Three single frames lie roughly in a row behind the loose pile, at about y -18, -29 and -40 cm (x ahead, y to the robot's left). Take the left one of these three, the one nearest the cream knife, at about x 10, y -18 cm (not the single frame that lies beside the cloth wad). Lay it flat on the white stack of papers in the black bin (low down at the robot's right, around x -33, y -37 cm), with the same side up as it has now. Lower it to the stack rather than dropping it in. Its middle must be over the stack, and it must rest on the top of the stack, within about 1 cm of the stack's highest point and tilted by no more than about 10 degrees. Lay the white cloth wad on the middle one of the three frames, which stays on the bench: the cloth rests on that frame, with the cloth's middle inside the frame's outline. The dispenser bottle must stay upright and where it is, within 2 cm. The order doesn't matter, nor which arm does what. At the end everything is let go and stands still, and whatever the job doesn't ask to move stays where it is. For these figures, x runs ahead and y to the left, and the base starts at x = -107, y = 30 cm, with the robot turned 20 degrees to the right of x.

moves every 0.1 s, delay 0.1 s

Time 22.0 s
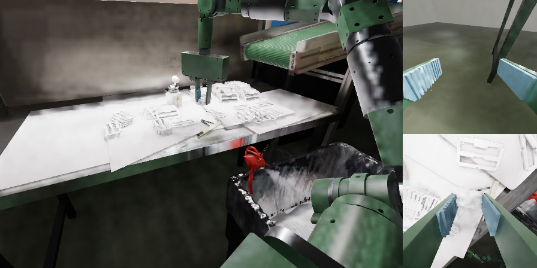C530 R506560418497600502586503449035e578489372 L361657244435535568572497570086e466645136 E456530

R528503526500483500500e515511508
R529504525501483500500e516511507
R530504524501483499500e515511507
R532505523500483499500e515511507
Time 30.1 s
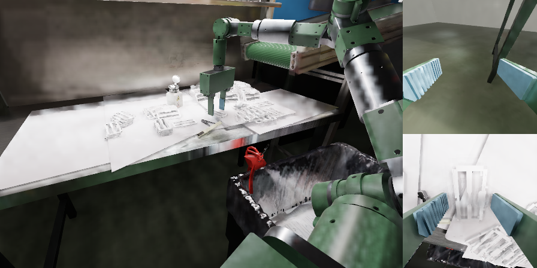C530 R519581424499600500566500575064e588507377 L362663239435535568572497570086e467651131 E456530

R500504500
R500504500
R500503500
R500503500
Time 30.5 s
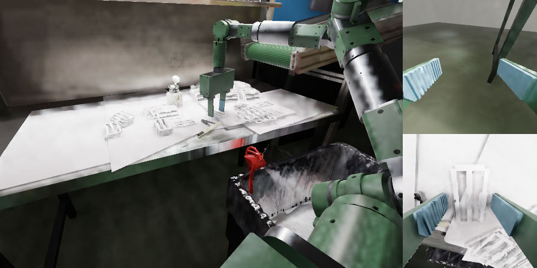C530 R519582424499600500566500575064e588508377 L362663239435535568572497570086e467651131 E456530

R500503500
R500503500
R500502500
R500503500
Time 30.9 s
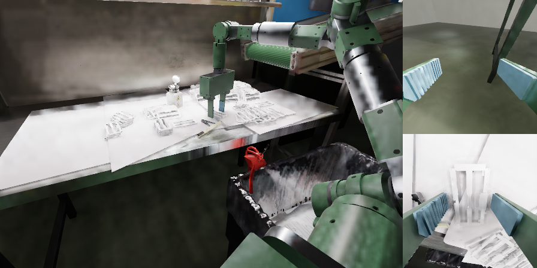C530 R519583424499600500566500575064e588508377 L362663239435535568572497570086e467651131 E456530

R500503500
R500500500
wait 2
R500499500
R500498499
hold
R500499500500500500464
R500498500500500500464
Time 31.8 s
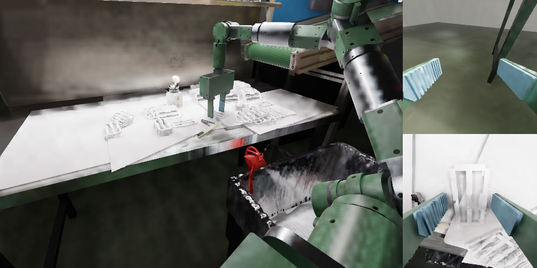C530 R519583424499600500566500575057e588508377 L362663239435535568572497570086e467651131 E456530

R500498500500500500479
R500500500500500500486
R499500500500500500486
R499500500500500500486
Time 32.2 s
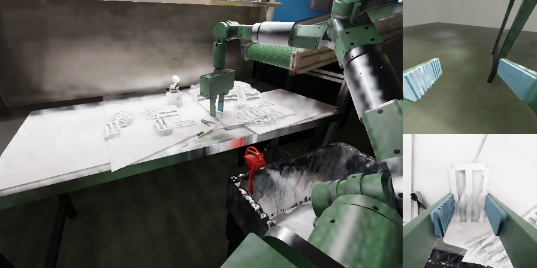C530 R519583424500600500566500575043e588508377 L362663239435535568572497570086e467651131 E456530

R501487499
R502474498
R510467492
R517465486
R517470487
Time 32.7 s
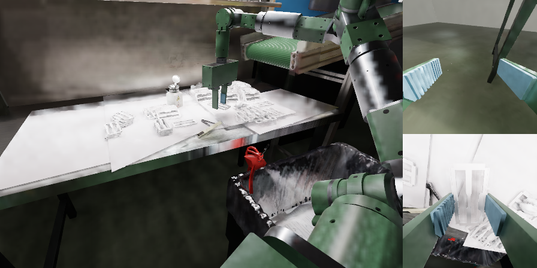C530 R523572421500600500567500575043e590505374 L362663239435535568572497570086e467651131 E456530

R516475488
R509487493
R502497498
hold
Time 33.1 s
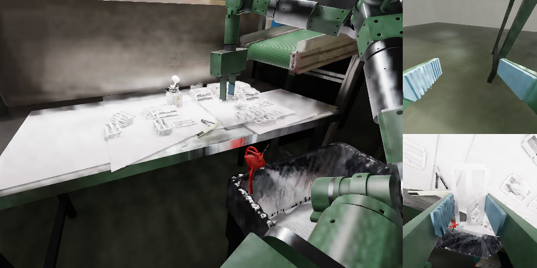C530 R528564417500600501566500575043e595502370 L362663239435535568572497570086e467651131 E456530

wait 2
R501500500e501499499
R507498498502499499490e504495494
R515495496504498497490e509490487
R524493493505498496490e513485481
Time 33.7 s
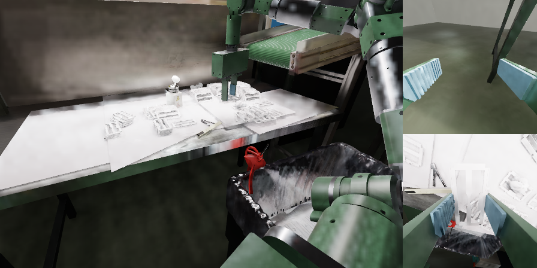C530 R530564417501600502566498575043e597500368 L362663239435535568572497570086e467651131 E456530

R532492491505499495490e518482474
R541493489505499493490e521481469
R548493486506499493490e526481462
R556495484506501494490e531482456
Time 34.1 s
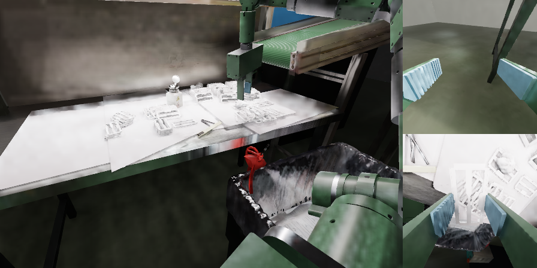C530 R545561413510599510563486576043e605493357 L362663239435535568572497570086e467651131 E456530

R563497479505503495490e535485450
R568502474503504495490e537489446
R571507470502505497490e539495444
R571513466501506499490e540502441
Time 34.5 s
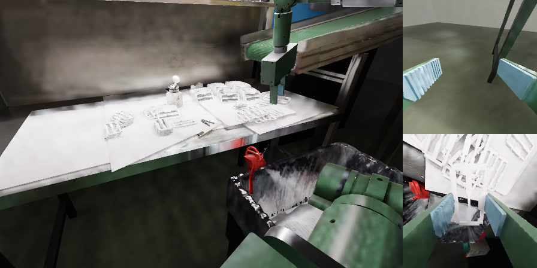C530 R573561403518597515565477572043e620488336 L362663239435535568572497570086e467651131 E456530

R568520460499507501490e539507441
R561525457498507503490e538514442
R554532454497507505490e535519444
R544535454496507507490e532523448
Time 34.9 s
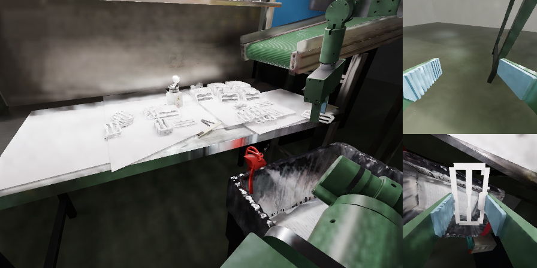C530 R601571385518598511572479566043e636491312 L362663239435535568572497570086e467651131 E456530

R533536456496506508490e528525453
R524537458496505508490e524526458
R515533464497504508490e519525465
R509528470497503508490e515522471
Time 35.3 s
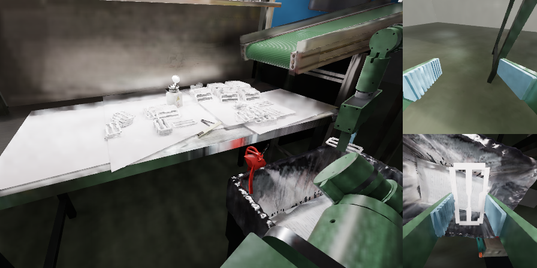C530 R614587367508600503579492561043e647501293 L362663239435535568572497570086e467651131 E456530

R504521478498502506490e511517480
R501512487499502503490e506510489
R500505495e502504496
hold
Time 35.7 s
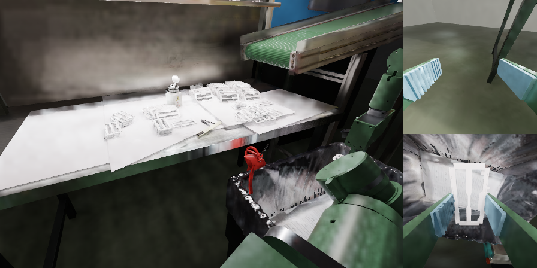C530 R616594359501600500580499559043e651507286 L362663239435535568572497570086e467651131 E456530

hold
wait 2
R502507502e501501504
R506527508500502498490e504503515
R509551512500504497490e507505529
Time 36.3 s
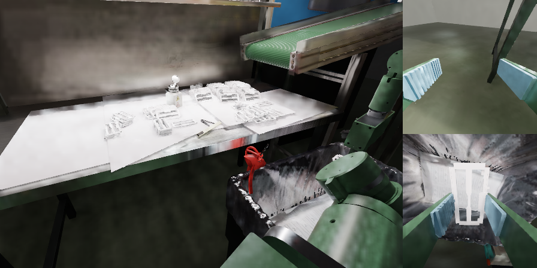C530 R616597360501600501581498558043e651508287 L362663239435535568572497570086e467651131 E456530

R509570510500503497490e509508537
R507582503500501497490e509512544
R500582492500499499490e508514544
R492577482499497502490e507517543
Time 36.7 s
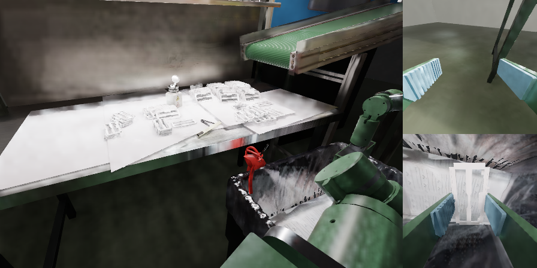C530 R618622368505600502583494555043e654506307 L361657244435535568572497570086e466645136 E456530

R488565476499496503490e506517538
R486548476499497504490e504514528
R490528482498498504490e502510517
R496510492e501504506
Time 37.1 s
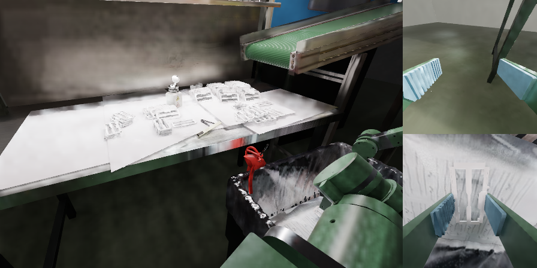C530 R615652354501600501581499559043e657517316 L362663239435535568572497570086e467651131 E456530

R499502498
hold
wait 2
R500502500
R500504500
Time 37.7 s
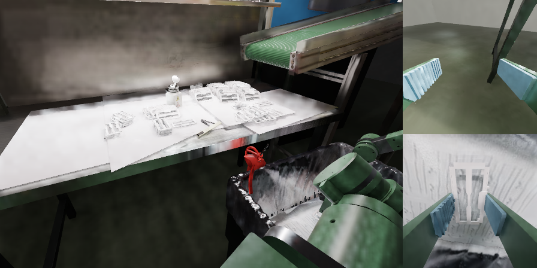C530 R614653353500600500581500559043e657518318 L362663239435535568572497570086e467651131 E456530

R500505500
R500505500e492493514
R500503500e490489515
R501503499
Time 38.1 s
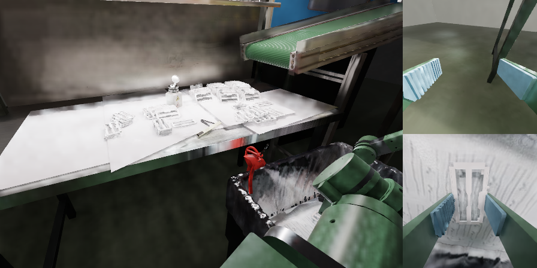C530 R613649358499600500580500559043e655511326 L361657244435535568572497570086e466645136 E456530

R500504499
R500505500e494496512
R500505500e492494515
R501503499
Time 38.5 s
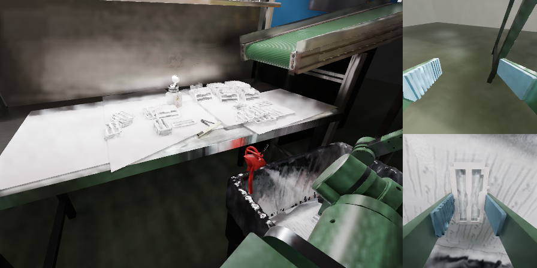C530 R614656353499600500580500559043e654516324 L362663239435535568572497570086e467651131 E456530

R500503499
R500504500
R500503500e491494514
R500502500e489491516
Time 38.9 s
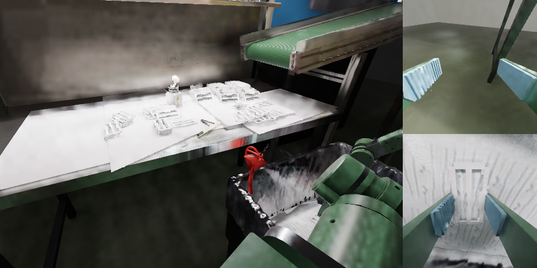C530 R614658353499600500580500559043e653515327 L362663239435535568572497570086e467651131 E456530

R501503499
R500500500
R500500500
hold
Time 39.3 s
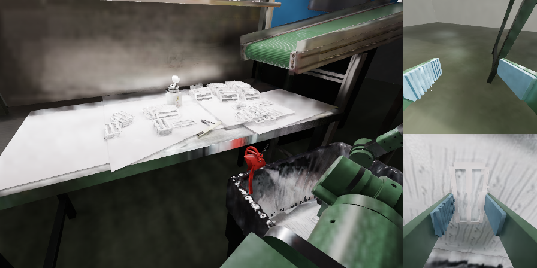C530 R614658353499600500580500559043e650513330 L362663239435535568572497570086e467651131 E456530

R500500500
R500498500
R500498500
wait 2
R500501500
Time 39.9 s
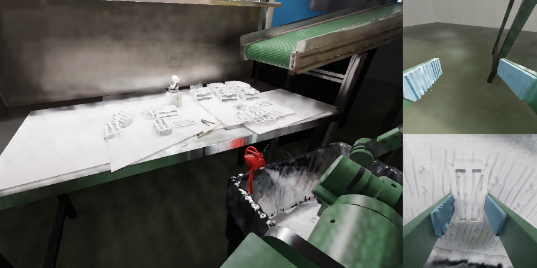C530 R614658353499600500581500559043e650513330 L362663239435535568572497570086e467651131 E456530

R500502500
R500503500
R500503500e492495512
R500500500
R500500500
R499500501
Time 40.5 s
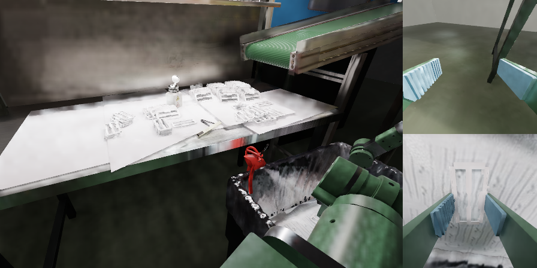C530 R614658353499600500580500560043e648511333 L362663239435535568572497570086e467651131 E456530

R500499500
R500498499
hold
R500500501500500500518
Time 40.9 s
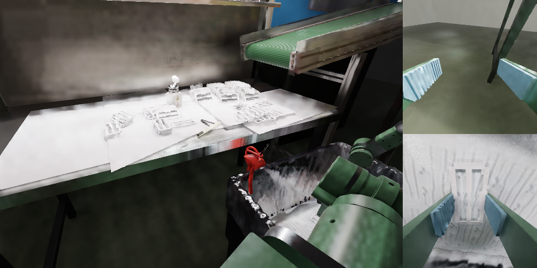C530 R614658353500600500581500559043e648511333 L362663239435535568572497570086e467651131 E456530

R500500501500500500518
R500499500500500500509
Re495496503
R500491500e490486499
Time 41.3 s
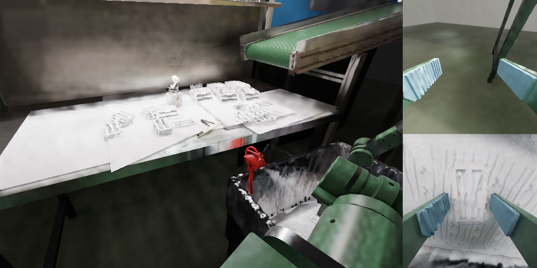C530 R614657353499600500581500559060e647510332 L362663239435535568572497570086e467651131 E456530

R501481500
R501468500
R500460500
R500452502
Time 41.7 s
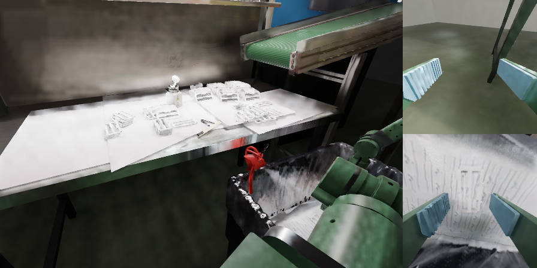C530 R614647353499600500580501560060e643501325 L362663239435535568572497570086e467651131 E456530

R501447502
R501444502
R501444502
R500445502
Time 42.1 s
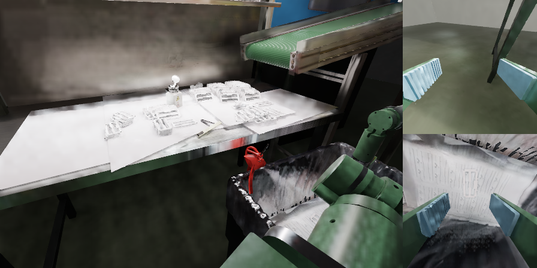C530 R614625352500600499580501559060e638491303 L362663239435535568572497570086e467651131 E456530

R500445502
R500453501e493499461
R500461501e498504470
R500480502
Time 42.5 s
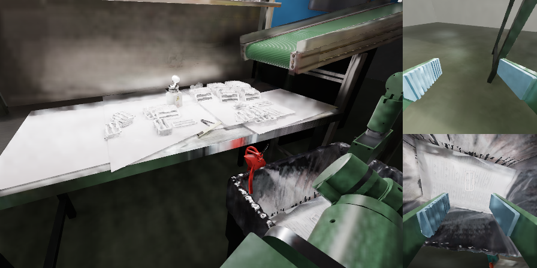C530 R615604352500600499581500559060e633488285 L362663239435535568572497570086e467651131 E456530

R499494502
hold
hold
hold
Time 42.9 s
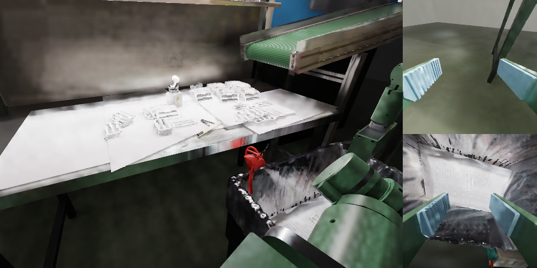C530 R615601353500600500581500559060e633488282 L362663239435535568572497570086e467651131 E456530

hold
hold
hold
hold
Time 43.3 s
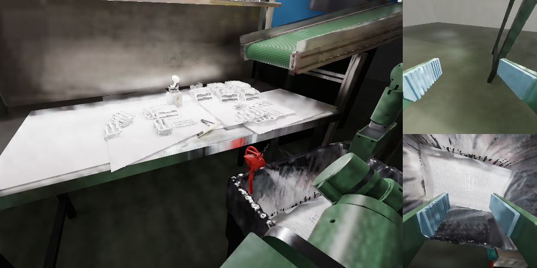C530 R615601353500600500581500559060e633488282 L362663239435535568572497570086e467651131 E456530

hold
hold
hold
hold
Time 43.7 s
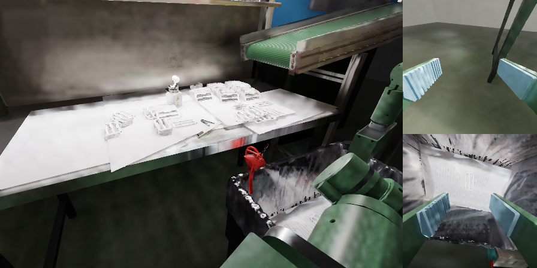C530 R614601353500600500581500559060e633488282 L362663239435535568572497570086e467651131 E456530

hold
hold
hold
hold
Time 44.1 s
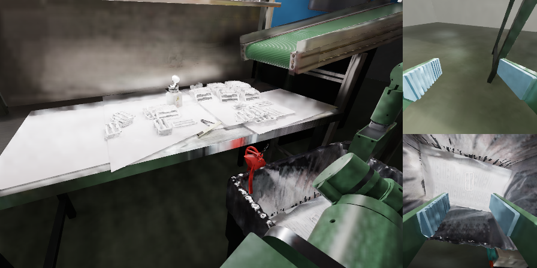C530 R614601353500600500581500559060e633488282 L362663239435535568572497570086e467651131 E456530

done
